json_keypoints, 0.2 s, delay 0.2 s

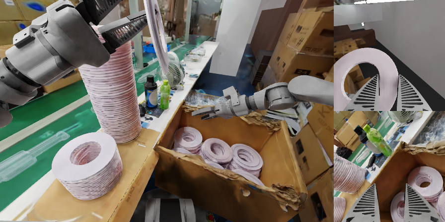R 444 -149 106, 42 66 -62, 33 -75 -58, 75. L 214 69 566, 42 -80 44, -51 19 84, 50. Base. Camera -113 25 543, 81 -1 -59, 0 -100 2
{"right": {"points": [393.6, -229.1, 179.5, 428.5, -113.9, 132.9, 460.2, -184.8, 78.2]}, "left": {"points": [163.5, 164.6, 513.3, 195.7, 75.8, 595.2, 231.5, 62.4, 536.8]}, "base": [0.0, 0.0, 0.000]}

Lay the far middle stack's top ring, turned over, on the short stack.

{"right": {"points": [372.7, -299.3, 56.1, 410.2, -201.2, -19.2, 448.5, -284.7, -47.5]}, "left": {"points": [163.5, 164.7, 513.3, 198.3, 75.0, 590.9, 228.8, 63.5, 541.0]}}
